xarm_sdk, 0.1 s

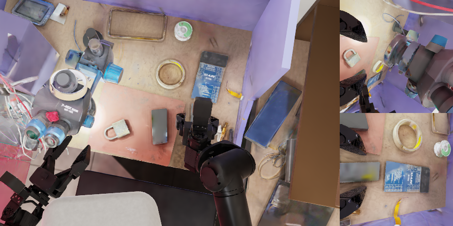R 409 -125 11, 52 4 -85, 7 -100 0, 69. L 257 187 119, 91 -37 -20, -25 -85 46, 70. Camera 197 -81 1254, 16 3 -99, 19 -98 0
right.set_servo_cartesian([409.5, -124.8, 10.8, -179.9, -31.7, 3.8])
right.set_gripper_position(635)
left.set_servo_cartesian([257.0, 187.0, 119.5, 113.1, -60.0, 47.6])
left.set_gripper_position(641)

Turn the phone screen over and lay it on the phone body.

right.set_servo_cartesian([410.4, -124.8, 9.8, -179.9, -31.7, 3.9])
right.set_gripper_position(266)
left.set_servo_cartesian([256.9, 187.0, 119.4, 113.2, -60.1, 47.6])
left.set_gripper_position(643)
